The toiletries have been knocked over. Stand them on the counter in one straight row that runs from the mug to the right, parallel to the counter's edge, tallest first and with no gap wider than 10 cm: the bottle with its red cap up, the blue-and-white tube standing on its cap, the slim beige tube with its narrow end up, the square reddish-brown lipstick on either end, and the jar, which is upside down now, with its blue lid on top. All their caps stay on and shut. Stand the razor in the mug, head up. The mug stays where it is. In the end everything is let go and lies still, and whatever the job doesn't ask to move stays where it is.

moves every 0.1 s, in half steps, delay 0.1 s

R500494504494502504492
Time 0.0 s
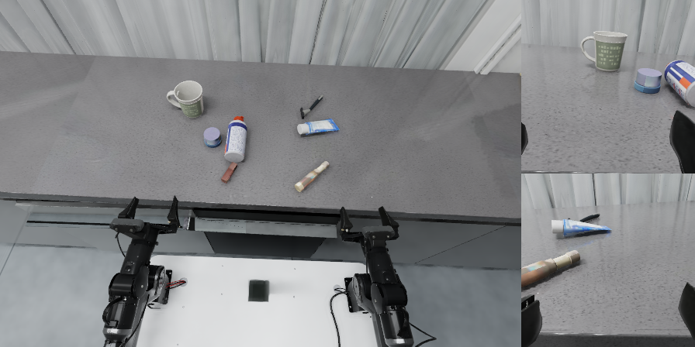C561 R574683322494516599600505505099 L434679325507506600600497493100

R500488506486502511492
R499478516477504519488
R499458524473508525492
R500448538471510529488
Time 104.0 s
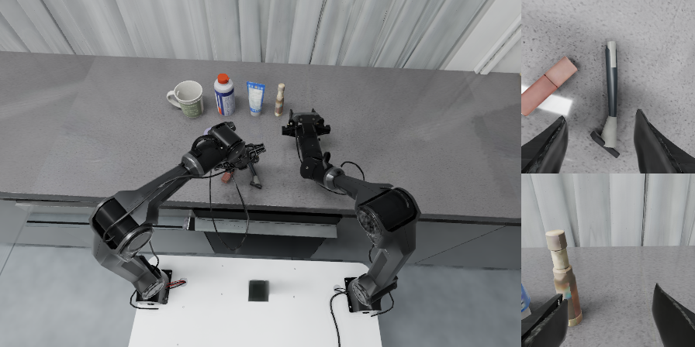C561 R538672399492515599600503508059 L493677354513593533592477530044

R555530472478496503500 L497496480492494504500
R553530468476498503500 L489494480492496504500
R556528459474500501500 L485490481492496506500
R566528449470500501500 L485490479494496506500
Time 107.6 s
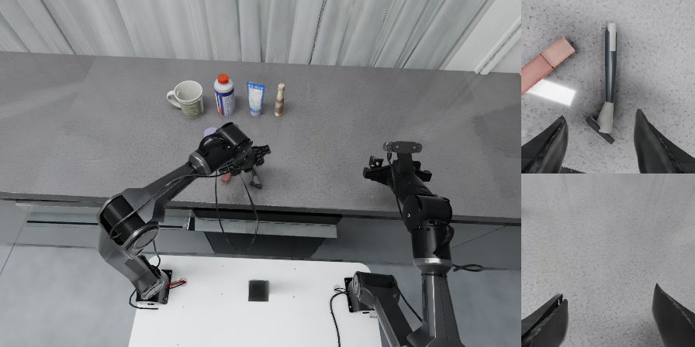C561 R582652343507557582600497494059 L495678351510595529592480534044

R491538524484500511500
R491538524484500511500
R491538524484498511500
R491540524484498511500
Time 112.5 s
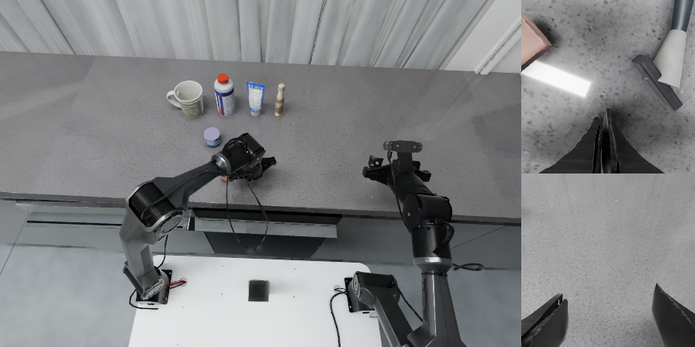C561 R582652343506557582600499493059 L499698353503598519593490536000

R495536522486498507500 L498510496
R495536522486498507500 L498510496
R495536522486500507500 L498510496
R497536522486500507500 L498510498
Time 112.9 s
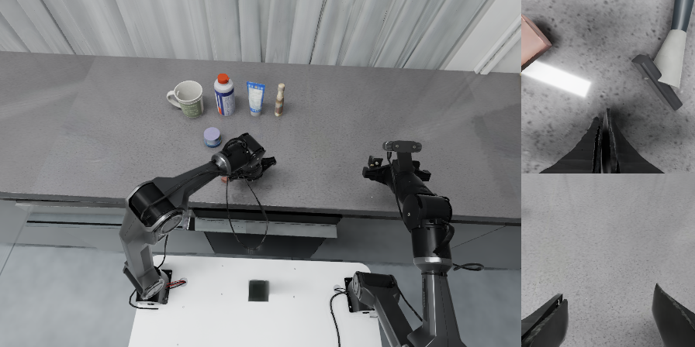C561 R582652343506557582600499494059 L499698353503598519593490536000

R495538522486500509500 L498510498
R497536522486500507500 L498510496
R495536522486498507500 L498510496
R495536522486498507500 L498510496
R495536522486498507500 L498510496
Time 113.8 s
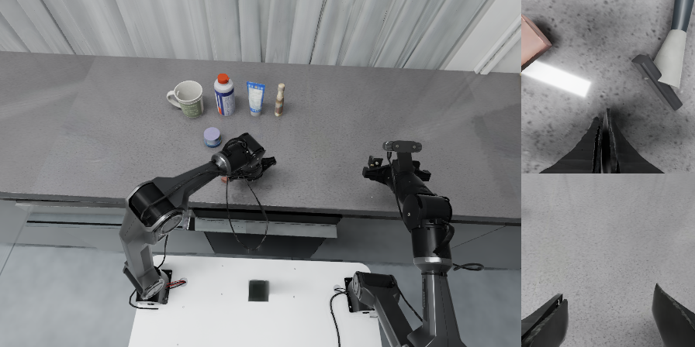C561 R582652343506557582600499494059 L499698353503598519593490537000

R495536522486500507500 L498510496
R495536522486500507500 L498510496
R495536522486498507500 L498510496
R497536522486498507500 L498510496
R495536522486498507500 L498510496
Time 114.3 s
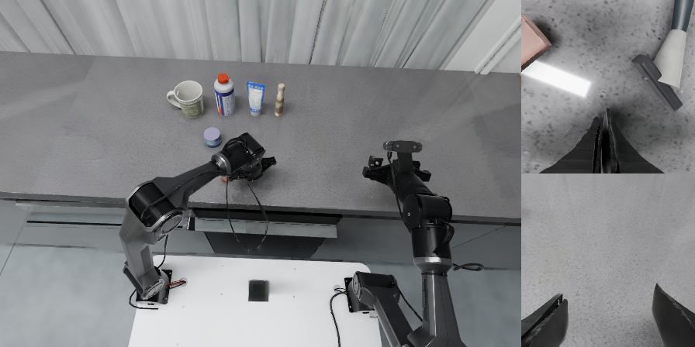C561 R582652343506557582600499493059 L499698353503598519593490537000

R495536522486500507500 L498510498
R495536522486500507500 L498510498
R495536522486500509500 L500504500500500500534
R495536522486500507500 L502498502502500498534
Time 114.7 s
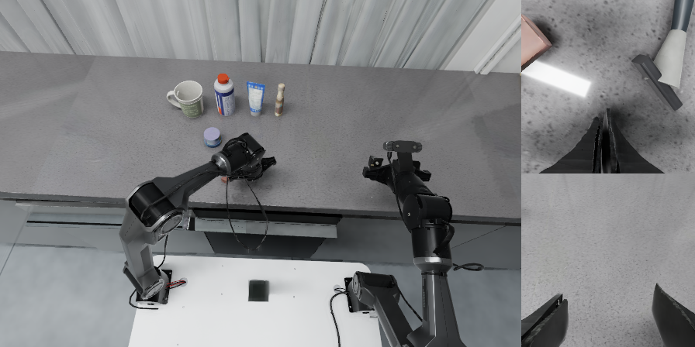C561 R582652343506557582600499493059 L499698353504598519592489536005

R495536522486498507500 L502494504502500498523
R495536522486498507500 L498490504502500500506
R495536522486498507500 L500486506504500498500
R495536522486500507500 L502480508506500498500
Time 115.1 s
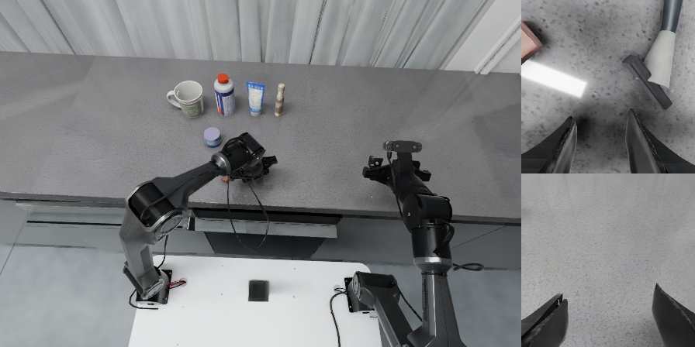C561 R582652343506557582600499494059 L500698354506598520592487536034

R495536522486500507500 L500458502506500498500
R495536522486500509500 L498436496
R495536522486498507500 L505410520518504495500
R495536522486498507500 L512392546530506491500
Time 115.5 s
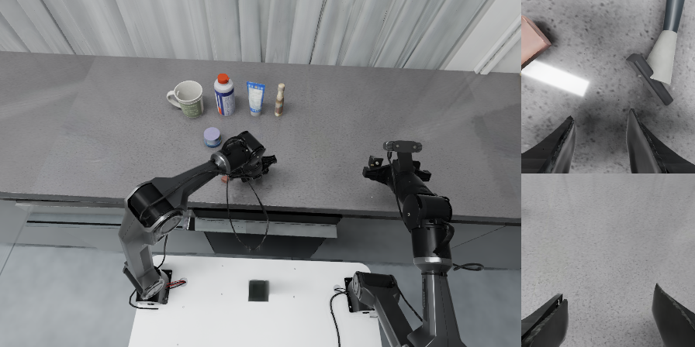C561 R582652343506557582600499493059 L499695353504598520592489537034

R495536522486498507500 L515400563538510492500
R495536522486500507500 L513414573540510496500
R495536522486500509500 L509430568536508498506
R495536522486500509500 L509440562532508499506
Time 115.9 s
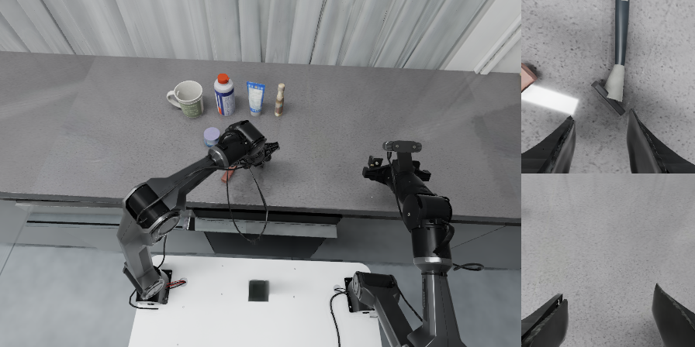C561 R582652343506557582600499494059 L501684361507594533593482531035

R495536522486498507500 L510452550526506499509
R495536522486498507500 L510456542522506497506
R495536522486498507500 L507462532518504495500
R497536522486500507500 L505464524516504495500
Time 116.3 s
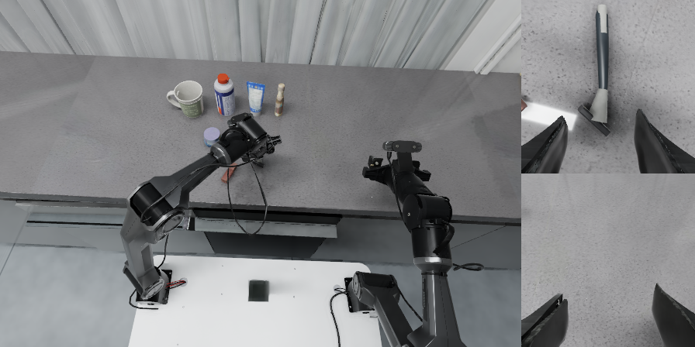C561 R582652343506557582600499494059 L502681366506592539594482527045

R497536522486500507500 L507464522516502495500
R497536522486500507500 L507466520514502495500
R497536522486500507500 L507466520514502495500
R495536522486500507500 L505466520514502495500
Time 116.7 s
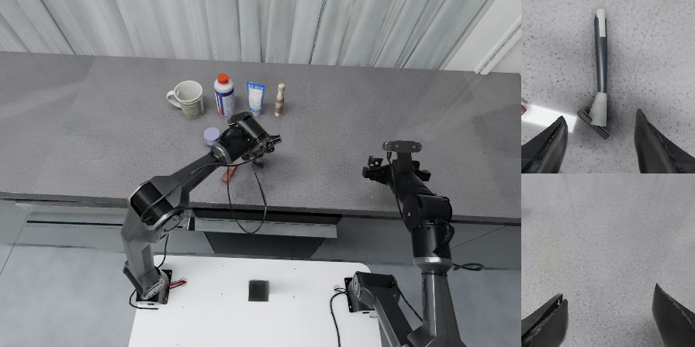C561 R582652343506557582600499494059 L502681366506592540595482527045

R497536522486500507500 L505466518514502493500
R497536522486500507500 L505464518514502493500
R495536522486500507500 L505464518514502495500
R495536522486498507500 L505466516514502495500
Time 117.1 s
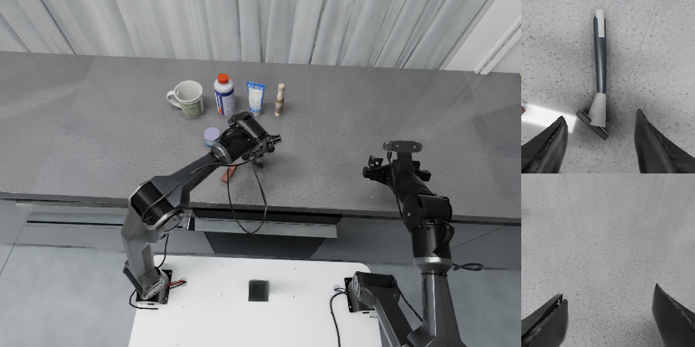C561 R582652343506557582600499493059 L502681366506592540595482527045

R497536522486498507500 L507466516514502495500
R495536522486498507500 L505466518514502495500
R495536522486500507500 L505466518514502495500
R495536522486500509500 L505466518514502493500
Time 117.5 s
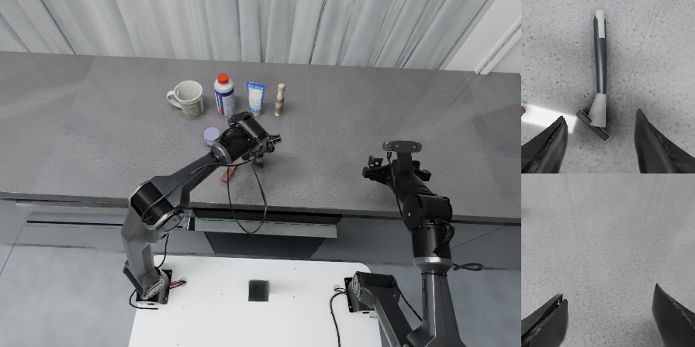C561 R582652343506557582600499494059 L502681367506592540595482527045

R495536522486500509500 L505466518514502493500
R495536522486498507500 L505466518514502495500
R495536522486498507500 L505466516514502495500
R495536522486498507500 L505466516514502495500
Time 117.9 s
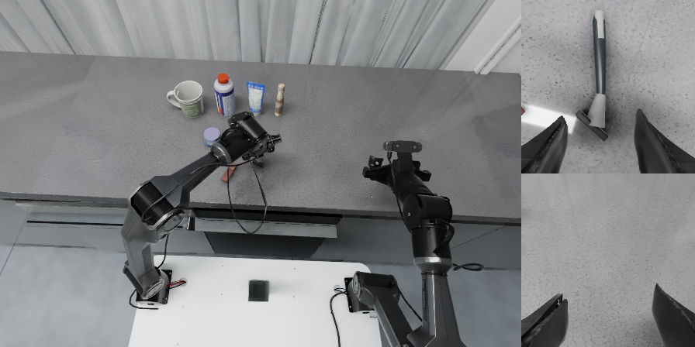C561 R582652343506557582600499494059 L502681367506591540595482527045

R495536522486500507500 L503466516512502495500
R495538522486500507500 L503466518512502495500
R495536522486500509500 L503466516512502495500
R497536522486500507500 L505466516512502495500
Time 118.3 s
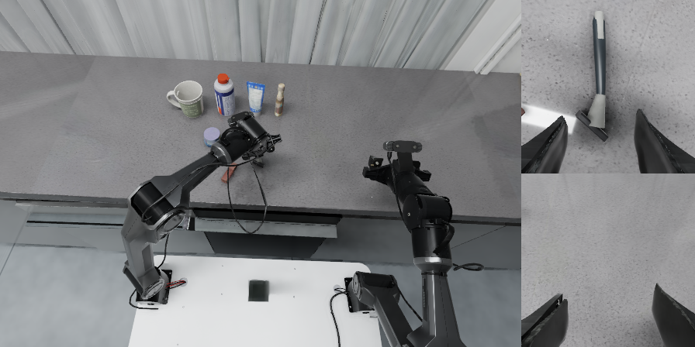C561 R582652343506557582600499493059 L502681367506591540595482527045

R495536522486498507500 L505466514512502495500
R495536522486498507500 L505468514512502495500
R495536522486498507500 L505468514512502495500
R495536522486500507500 L505468514512502495500
R495536522486500507500 L505468514512502495500
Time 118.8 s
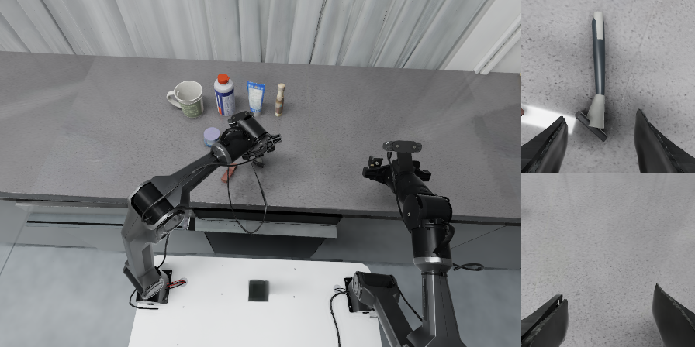C561 R582652343506557582600499494059 L502681367506591540595482526045

R495536522486500509500 L503480522510498496500
R495536522486498507500 L501494528508496498500
R495536522486498507500 L499522534504494502500
R495536522486498507500 L500542536500492504500
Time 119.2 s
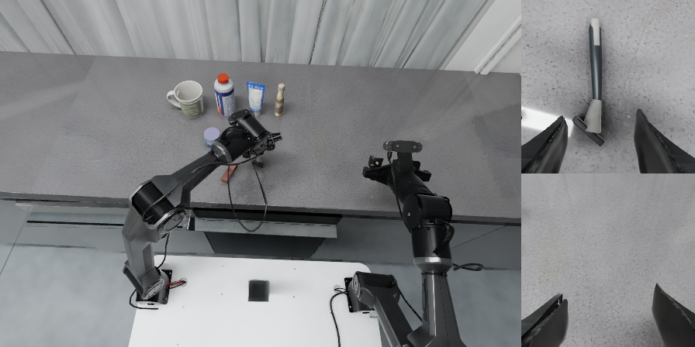C561 R582652343506557582600499493059 L502681369506591541595481527045

R495536522486500507500 L501538532502494502500
R495536522486500507500 L503526528
R495536522486500509500 L503518524504496498500
R495536522486498507500 L501518518
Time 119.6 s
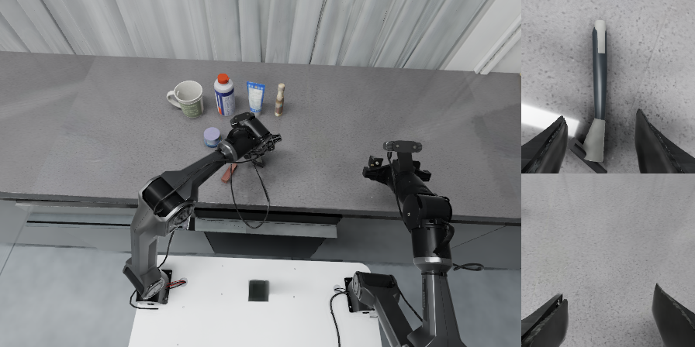C561 R582652343506557582600499493059 L502689373503592540594484529045

R495536522486498507500 L499520512500498500500
R495536522486498507500 L498514508
R495536522486500507500 L496512504500498500500
R495536522486500507500 L498510502
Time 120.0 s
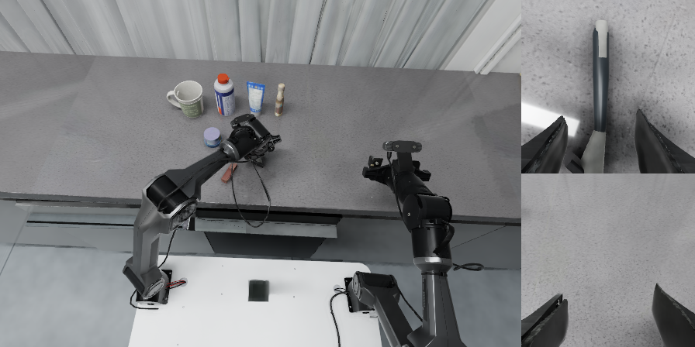C561 R582652343506557582600499494059 L502692374502592539594485531045

R495536522486500509500 L498510500498498500500
R497536522486498507500 L498508498498498500460
R495536522486498507500 L498504498498498500460
R495538522486498507500 L498502496500498500470
